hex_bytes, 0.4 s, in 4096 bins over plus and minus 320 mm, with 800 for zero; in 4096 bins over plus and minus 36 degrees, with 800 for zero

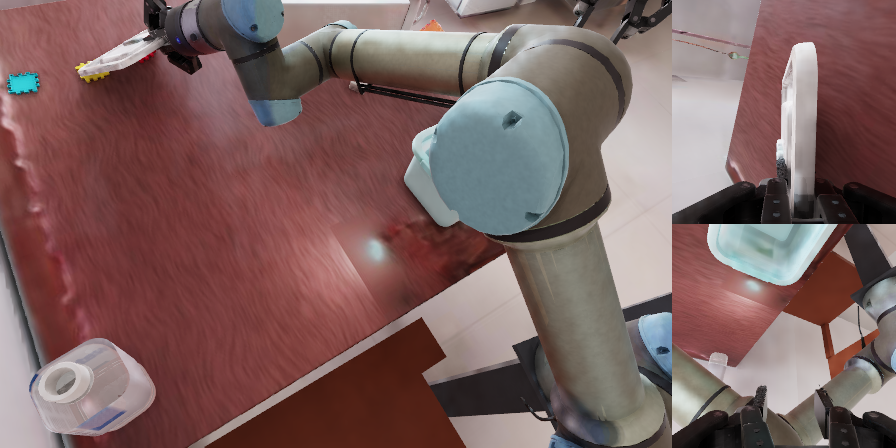R 383 284 444, -38 64 -67, 87 -1 -50, 42. L -239 553 632, -64 63 44, 52 78 -36, 14. Camera 686, 16 88 46, 98 -17 0

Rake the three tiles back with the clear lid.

80080080080080080086080383D774780802800FFF
